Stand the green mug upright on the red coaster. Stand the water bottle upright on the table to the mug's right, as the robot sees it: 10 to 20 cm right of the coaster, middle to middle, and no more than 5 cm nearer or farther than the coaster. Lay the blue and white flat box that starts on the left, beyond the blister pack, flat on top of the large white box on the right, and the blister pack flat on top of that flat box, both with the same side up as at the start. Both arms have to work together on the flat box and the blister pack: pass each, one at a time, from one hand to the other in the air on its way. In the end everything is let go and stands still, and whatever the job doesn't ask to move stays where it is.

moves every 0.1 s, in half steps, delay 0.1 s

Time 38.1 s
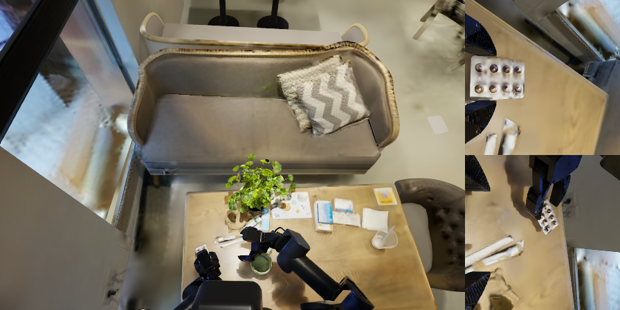C561 R499843322437577509514500599098e590774252 L457867314471577557589500546058e416785226

L500496502
hold
hold
hold
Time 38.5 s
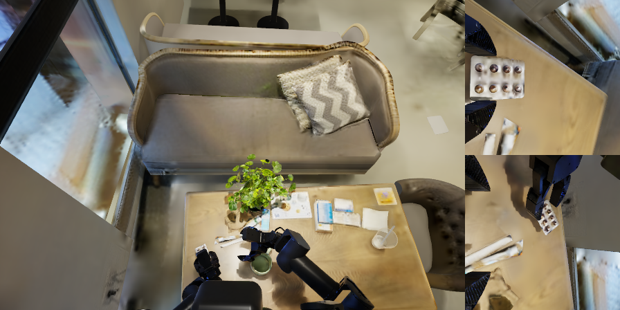C561 R499843322437577509514500599098e589774252 L457866314471577557589500546058e414784226

hold
L502498502500508502490
L505496503500514502490
L511492508500530500490
L520486509500542498490
L522480513500556500490
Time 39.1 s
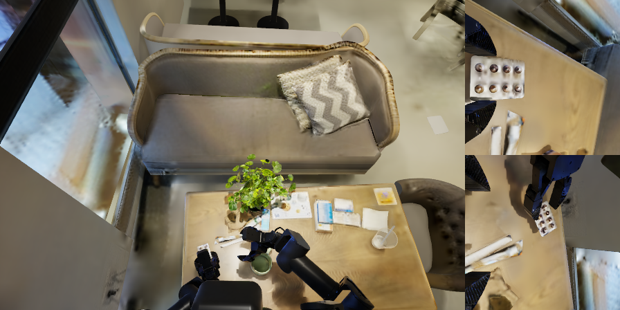C561 R499843322437577509514500599098e589774252 L459865315482577561596500528058e407782229

L528478514500568500490
L527474518502574502490
L527472518502576502490
L529472518502578502490
